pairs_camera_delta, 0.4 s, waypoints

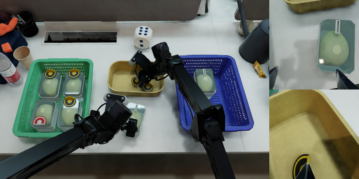R 15 -55 992, -60 17 78, 48 -70 53, 2. L -68 113 805, 9 -3 100, 98 19 -8, 88. Camera 872, 0 -51 -86

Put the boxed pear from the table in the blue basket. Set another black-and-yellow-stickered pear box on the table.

R: position x=+2 y=-3 z=+5 rotation rx=+0.5 ry=+1.2 rz=+0.6 grip=+22 | L: position x=-113 y=-34 z=-6 rotation rx=-11.8 ry=-3.9 rz=-6.2 grip=+1
